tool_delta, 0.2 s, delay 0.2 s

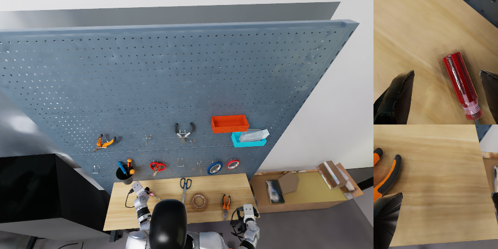R 344 1044 244, 12 62 77, 98 -21 2, 82. L -292 1086 352, -25 85 46, 76 -12 64, 58. Camera 1145, 0 75 66, 100 1 0

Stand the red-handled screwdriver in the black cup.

L485520498512481475492
